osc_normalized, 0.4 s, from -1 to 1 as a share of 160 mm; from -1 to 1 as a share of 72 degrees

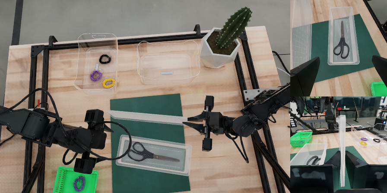R -57 -134 171, 21 96 -16, 98 -22 0, 7. L -118 137 219, -15 -62 -77, -97 22 1, 80. Camera -197 16 966, 29 -2 -96, -9 -100 -1

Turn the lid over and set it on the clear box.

[-0.224, -0.026, -0.017, -0.106, -0.512, 0.069, 1.00, 0.001, 0.001, 0.001, -0.001, -0.003, 0.005, -1.00]
